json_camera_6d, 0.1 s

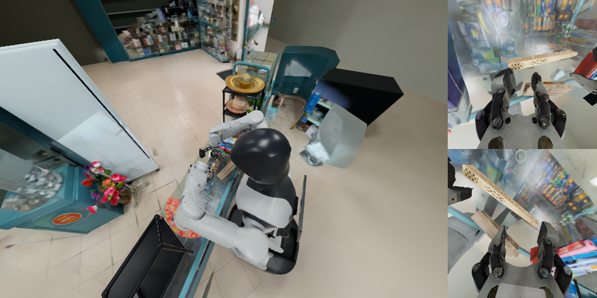R -78 84 1150, -5 74 67, -22 -67 71, 68. L -125 203 1081, 9 29 95, 39 -89 23, 36. Camera 1041, -1 -60 -80
{"right": {"position": [-0.078, 0.084, 1.150], "rotation": [-0.975, 0.112, -0.191, -0.216, -0.666, 0.714], "gripper": 0.068}, "left": {"position": [-0.125, 0.203, 1.081], "rotation": [-0.916, -0.351, 0.192, 0.390, -0.891, 0.231], "gripper": 0.036}}

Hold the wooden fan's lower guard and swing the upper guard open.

{"right": {"position": [-0.078, 0.086, 1.152], "rotation": [-0.974, 0.117, -0.195, -0.223, -0.664, 0.714], "gripper": 0.028}, "left": {"position": [-0.126, 0.203, 1.082], "rotation": [-0.916, -0.352, 0.192, 0.390, -0.891, 0.231], "gripper": 0.000}}
